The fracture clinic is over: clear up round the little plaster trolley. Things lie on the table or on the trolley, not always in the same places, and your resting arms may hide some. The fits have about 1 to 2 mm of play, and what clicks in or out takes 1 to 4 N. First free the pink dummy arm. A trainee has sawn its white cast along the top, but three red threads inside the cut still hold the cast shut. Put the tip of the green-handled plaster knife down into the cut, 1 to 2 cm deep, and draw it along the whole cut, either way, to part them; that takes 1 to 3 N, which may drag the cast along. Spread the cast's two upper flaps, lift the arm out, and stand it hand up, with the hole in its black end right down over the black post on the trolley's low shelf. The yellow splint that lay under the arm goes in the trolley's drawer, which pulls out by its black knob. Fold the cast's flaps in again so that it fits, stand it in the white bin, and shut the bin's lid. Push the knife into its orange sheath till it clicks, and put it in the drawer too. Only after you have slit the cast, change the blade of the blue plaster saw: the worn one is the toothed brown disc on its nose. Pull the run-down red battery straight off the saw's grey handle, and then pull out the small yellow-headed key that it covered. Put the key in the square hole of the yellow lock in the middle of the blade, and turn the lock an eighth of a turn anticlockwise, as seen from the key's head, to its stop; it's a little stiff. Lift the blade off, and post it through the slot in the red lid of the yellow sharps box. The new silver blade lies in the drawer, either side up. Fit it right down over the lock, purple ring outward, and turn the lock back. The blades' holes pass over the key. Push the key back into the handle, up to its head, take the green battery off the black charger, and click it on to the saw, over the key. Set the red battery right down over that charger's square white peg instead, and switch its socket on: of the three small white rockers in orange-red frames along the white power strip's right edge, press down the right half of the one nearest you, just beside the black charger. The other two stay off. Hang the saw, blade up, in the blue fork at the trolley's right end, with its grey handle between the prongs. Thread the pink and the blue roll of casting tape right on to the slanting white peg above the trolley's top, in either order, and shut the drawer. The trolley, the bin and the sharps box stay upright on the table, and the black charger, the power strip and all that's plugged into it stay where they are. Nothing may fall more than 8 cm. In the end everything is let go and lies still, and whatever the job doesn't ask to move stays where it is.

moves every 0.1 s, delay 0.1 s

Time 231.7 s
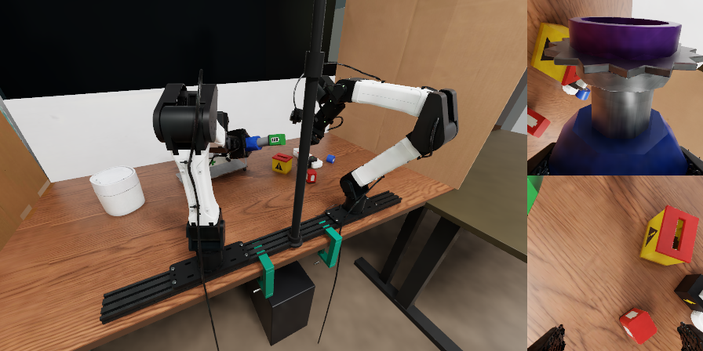C530 R539576442460583538534475591062 L488582449551534579489411545054

R524523526479541497500
R524526526479541496500
R525532525480542495500
R525534526481542494500
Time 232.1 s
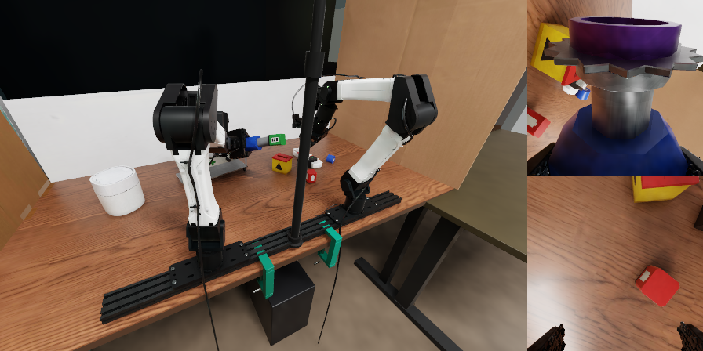C530 R545587449479594525567495574062 L488582449551534579489411545054

R525539525482543492500
R525543526482543491500
R522537524486537492500
R518528523491531493500
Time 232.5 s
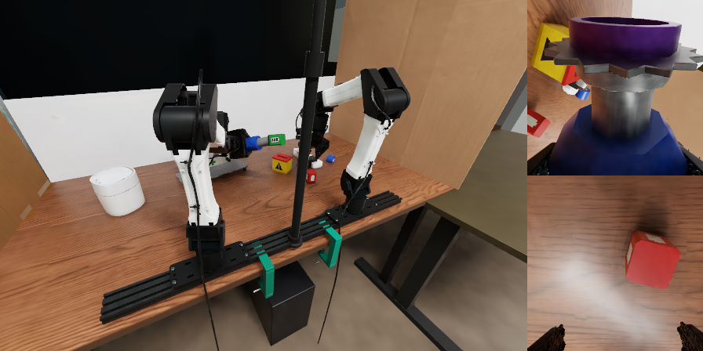C530 R552603454495600504591503541062 L488582449551534579489411545054

R512512518497519496500
R508502515501511497500
R505507513503505498500
R504517512504503498500
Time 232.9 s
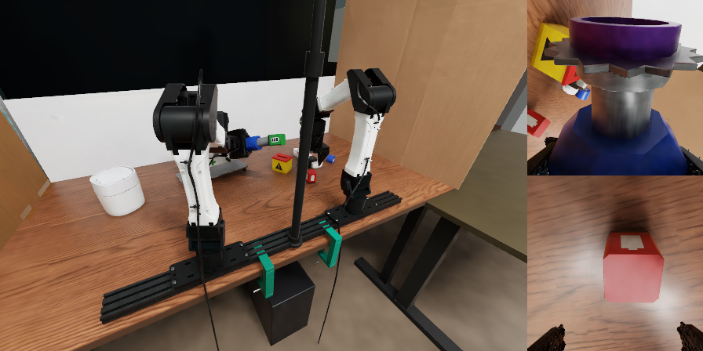C530 R554609456499600497597501523062 L488582449551534579489411545054

R506517507502502498500
R509513499498502497500
R508507499499501497500
R507505501
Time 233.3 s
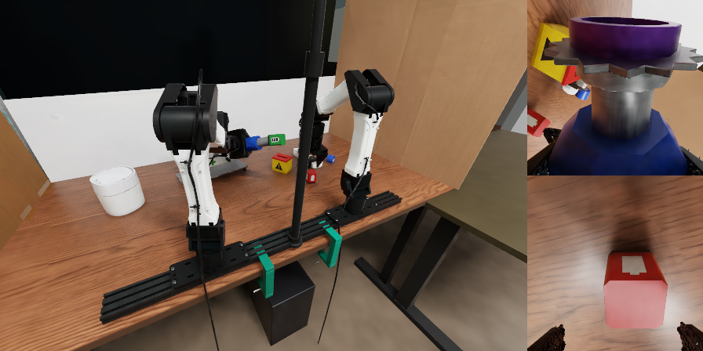C530 R553613459498600500598501521062 L488582449551534579489411545054

R508504501
R508504501
R507504501
R505503501
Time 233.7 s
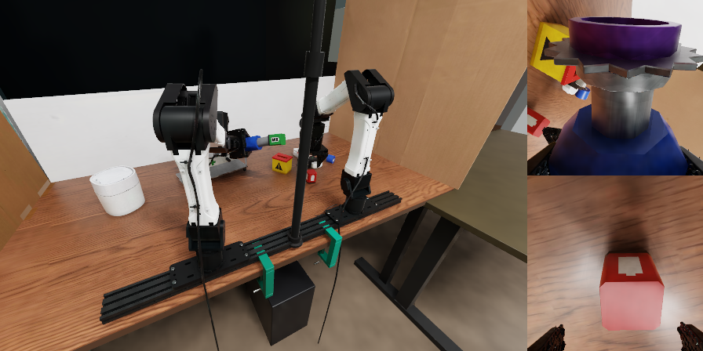C530 R554613459499600500598500521062 L488581449551534579489411545054

R503502500
hold
hold
hold
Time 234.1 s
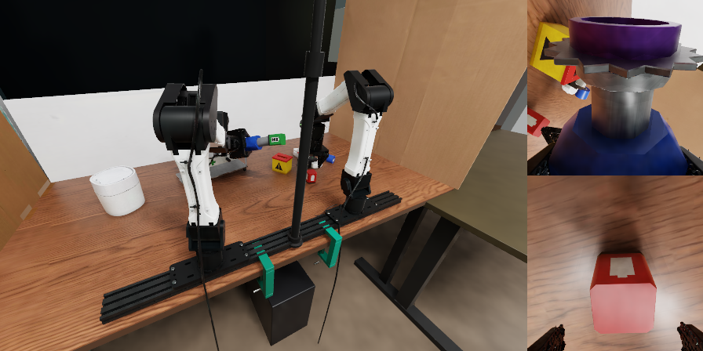C530 R555614459501600500598499520062 L488581449551534579489411545054

hold
R500511501
R500523501
R501528498
R501527496
R500515498
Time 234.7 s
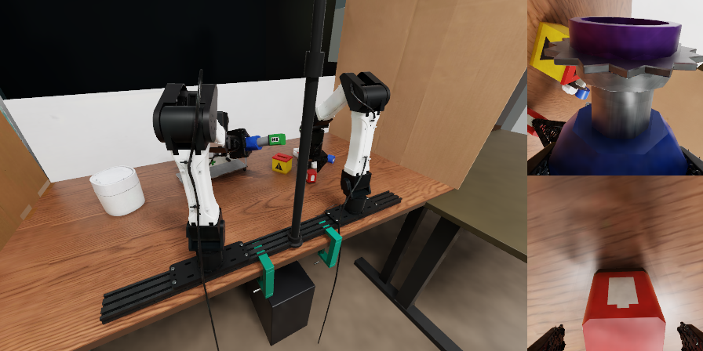C530 R555621460501600501598499520062 L488581449551534579489411545054

R500506498
hold
hold
hold
R499500500500499500465
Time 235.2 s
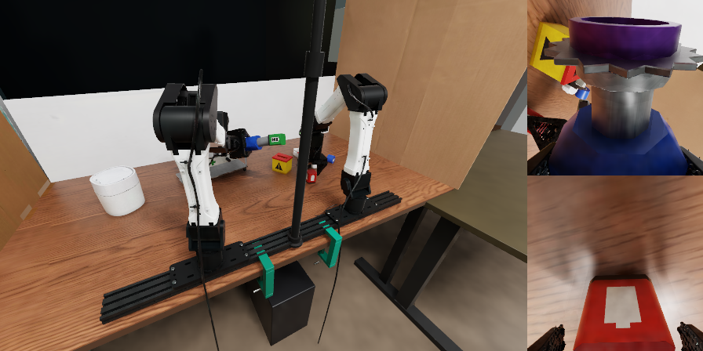C530 R556624459501600500598499520062 L488581449551534579489411545054

R499500500500499500465
R499500500500499500483
R499500500500499500488
R499500500500500500488
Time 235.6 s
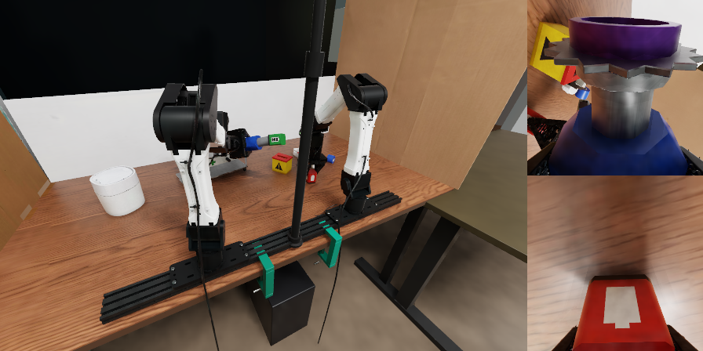C530 R556624459501600500598499520040 L488581449551534579489411545054

R499499500500500500488
R500482500 L504500505506502508490
R500465500 L508499511512503516490
R498451522502497501490 L508500518520504526490
R494443548507493503490 L507504523523503532490
R495451565508489503490 L504511525523501537490
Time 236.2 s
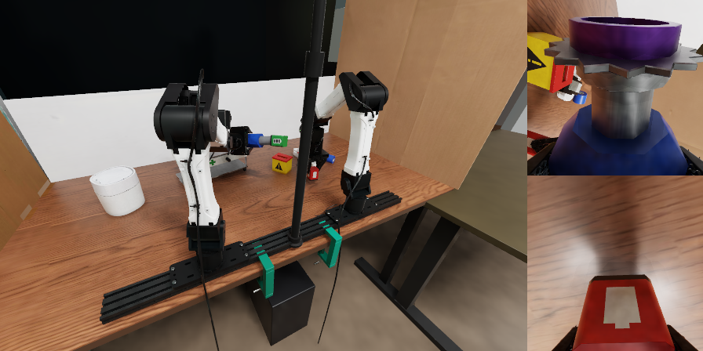C530 R556616459503600495598498522040 L490578452550528582503405531054

R498465566504486502490 L501514526523499539490
R500473565501484501490 L500512527524498541490
R500472566502484501490 L500510528524497541490
R498474557503486501490 L500509528523496542490
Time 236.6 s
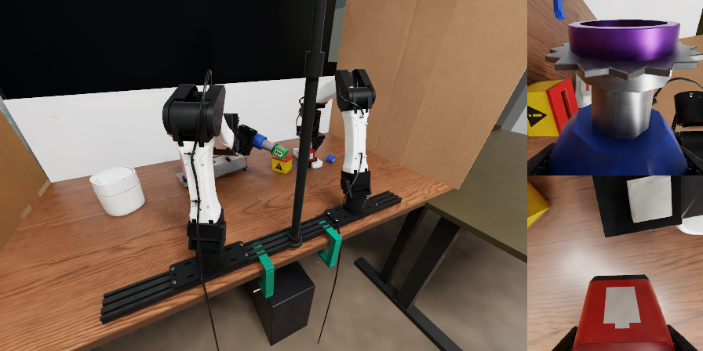C530 R555605481502600498594499533040 L492579460544523587536407506054

R498478545503488501490 L500509528523495543490
R499486526502492501490 L499509527522494543490
R501491514502495501490 L499510527522492543490
R501507506502498501490 L499510527521491544490
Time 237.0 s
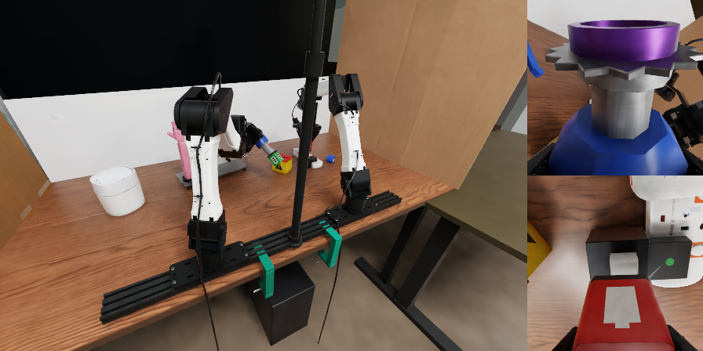C530 R554600494502600499590499543040 L495578468537514592568429484054

R500522505 L499511527520490544490
R501521501 L499510527519489545490
R502511496 L498509527518487545490
R501502499 L498509523515488539490
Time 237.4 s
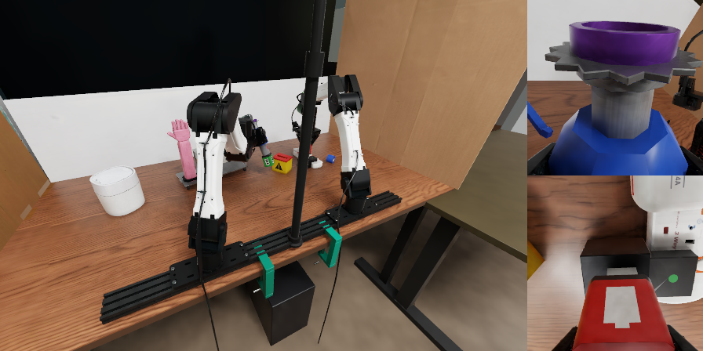C530 R554605495501600500589499545040 L496579477528506596591466475054

L497509518512488533490
L496509510507491523490
L496509505503493515490
L488510511501494509490
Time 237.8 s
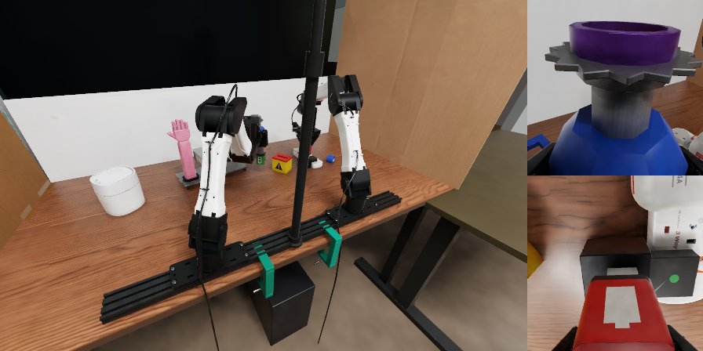C530 R554606495501600500589499545040 L497579482521501598598495479054

L481512519501494506490
L484513516500495504490
L485515509499496504490
L492513504499497503490
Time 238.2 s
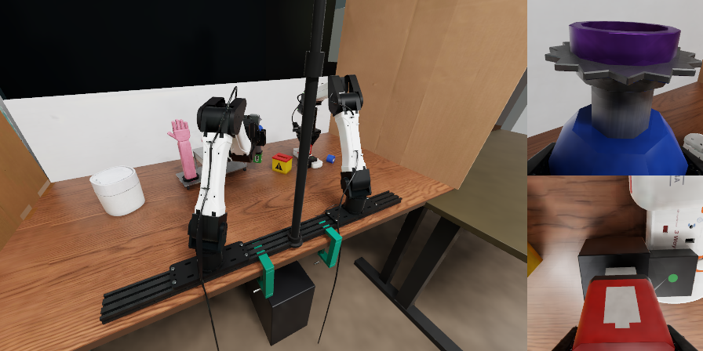C530 R554606495501600500590499544040 L494579486519499598598499481054

L497510502499498503490
L498510502499498503490
L498510502499498503490
L498509501499498503490
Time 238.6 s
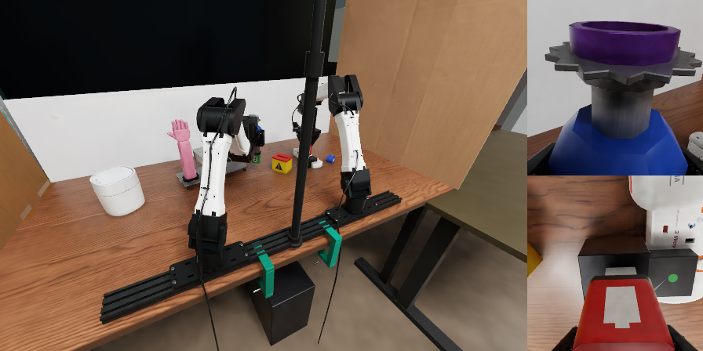C530 R554606495501600500590499544040 L493580486518500598598499482054

L498506501
L498501500
hold
hold
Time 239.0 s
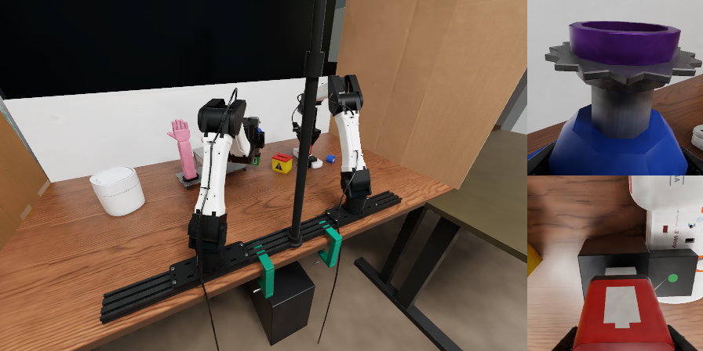C530 R554606495501600500590499544040 L493582486518501598598502482054

hold
hold
hold
hold
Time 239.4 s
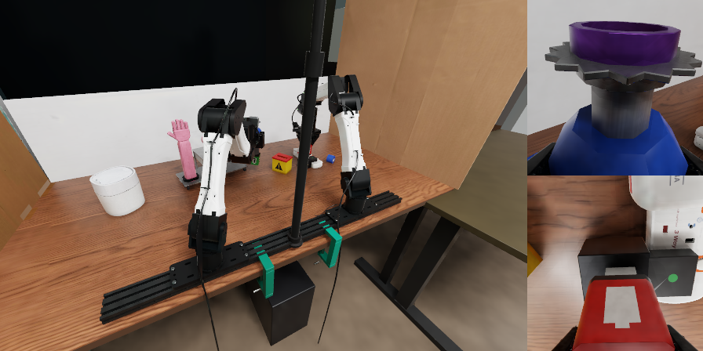C530 R554606495501600500590499544040 L493582486517501599599502483054

L494501509
L488502519
L480502528
L475503530
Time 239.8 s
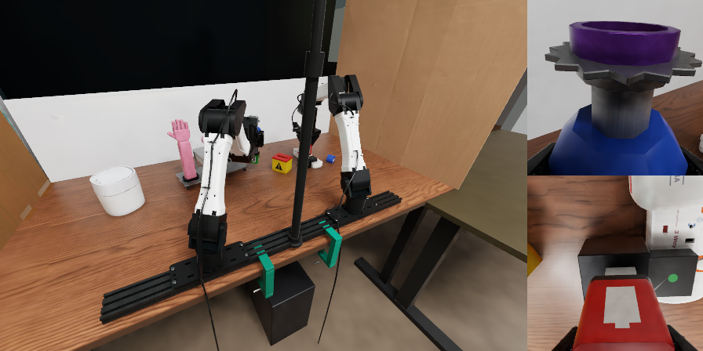C530 R554606495501600500590499544040 L491581490516500599599502484054

L478504528
L484503525
L492505515499503500490
L498506507499503500490
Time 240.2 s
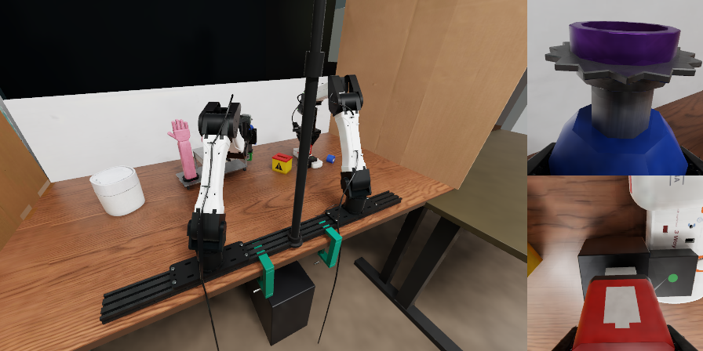C530 R554606495501600500590499544040 L483582499514500599599502486054

L502510502498503499490
L502513501499503499490
L502510501
L501507501
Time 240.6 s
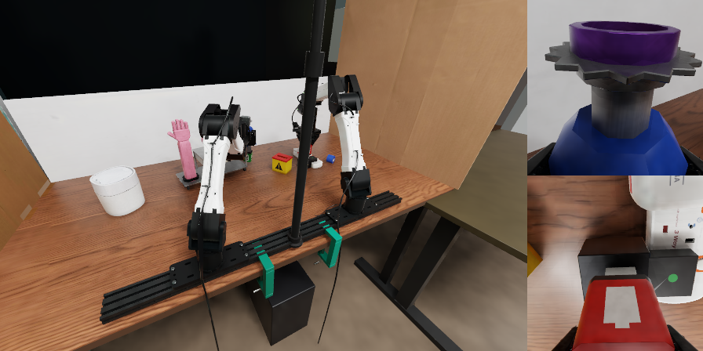C530 R554606495501600500590499544040 L482585500514501599599502486054

L501503500
hold
hold
hold
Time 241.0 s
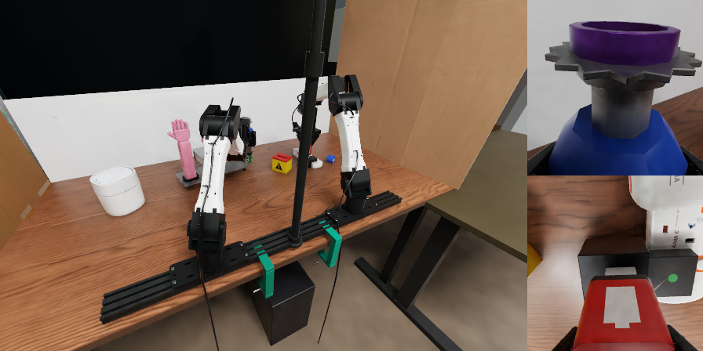C530 R554606495501600500590499544040 L483586500515501599599502485054

hold
hold
hold
hold
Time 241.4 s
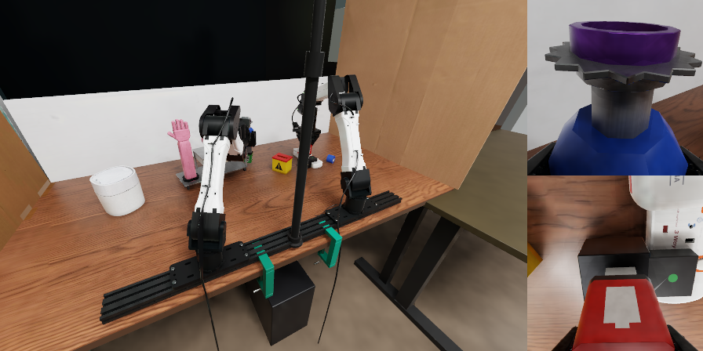C530 R554606495501600500590499544040 L483586500517501599599502483054

hold
hold
R500503500
R501507500500499500490
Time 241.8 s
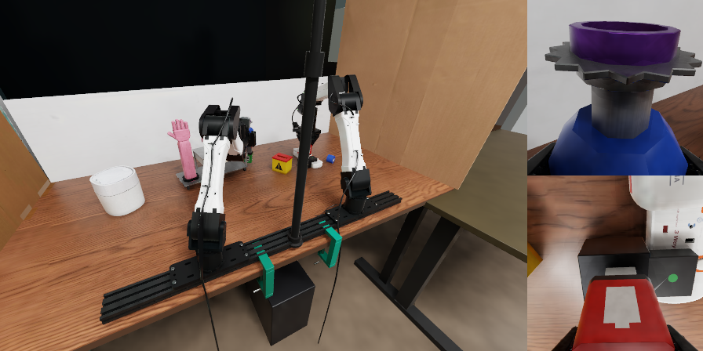C530 R554606495501600500590499544040 L483586500517501599599501483054

R501506500
R501503499
hold
hold
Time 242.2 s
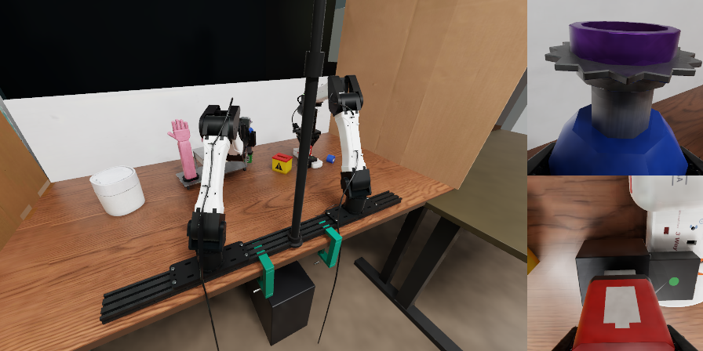C530 R555607495501600500589499545040 L483586500517501599599501483054

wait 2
R500502500
R500504499
R500504499
R500504499
R499503500
